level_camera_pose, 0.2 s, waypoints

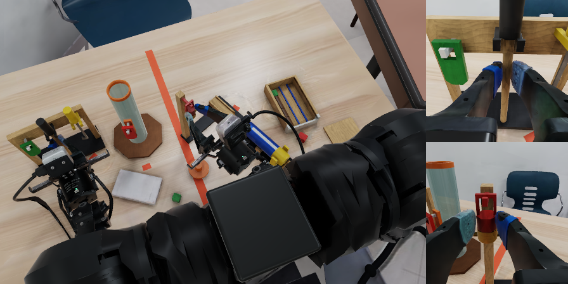R -41 630 361, -69 -15 71, 72 0 70, 20. L -330 692 327, -49 0 87, 87 0 49, 8. Camera 798, 0 91 42, 100 0 0
R490658340431485571572500570020 L417673332451500587587500549008

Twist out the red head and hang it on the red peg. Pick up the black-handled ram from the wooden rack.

R490657340431485571572501569000 L416672330451500587587500549000
